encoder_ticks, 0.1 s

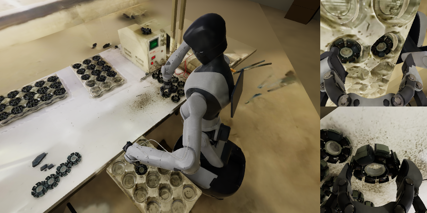R joints 28 -63 -52 -102 -55 -37 2, 344 -96 82, -11 27 -96, 69 71 12, 91. L joints 149 -24 -135 -100 4 -25 -63, 208 496 79, 9 -30 -95, -19 -94 28, 108. Camera -111 800 1182, 31 -53 -79, -87 -50 0
2370,1327,1457,882,1417,1623,2073,91,3745,1780,517,912,2088,1760,1331,108

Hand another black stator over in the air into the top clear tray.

2342,1337,1487,910,1405,1639,1995,50,3727,1784,532,925,2002,1727,1335,108
